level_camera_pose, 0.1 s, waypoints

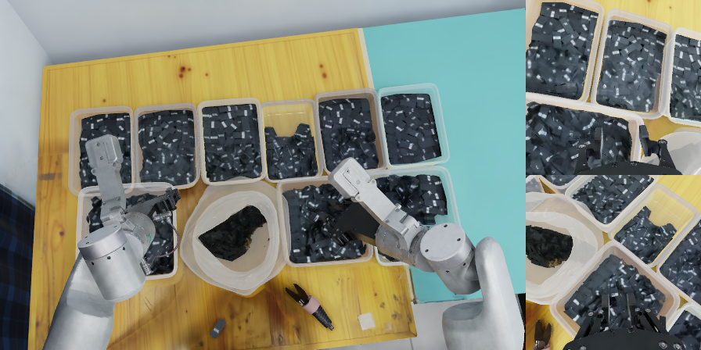R 116 905 212, -51 75 43, 64 0 77, 21. L -184 930 239, 2 84 55, 93 -21 29, 45. Camera 1020, 0 96 29, 100 0 0
R529726303449575543564500577021 L454732310502584555593479529045

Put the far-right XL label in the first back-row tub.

R529726303450575542565500576021 L450732308492582557596490528037
